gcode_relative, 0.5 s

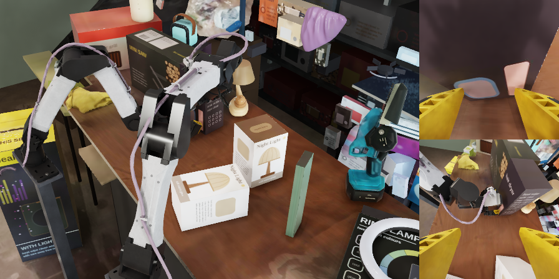R 419 6 241, 17 74 -65, 98 -8 15, 93. L 503 164 52, 93 15 -33, 5 -96 -28, 81. Camera -256 -856 884, 52 62 -59, 77 -64 0

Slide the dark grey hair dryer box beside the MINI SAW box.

T1 G91 G1 X0.0 Y0.0 Z0.0 A0.0 B0.0 C0.0 S94.0
T2 G91 G1 X3.0 Y5.1 Z-0.1 A-0.2 B-0.2 C0.8 S80.6
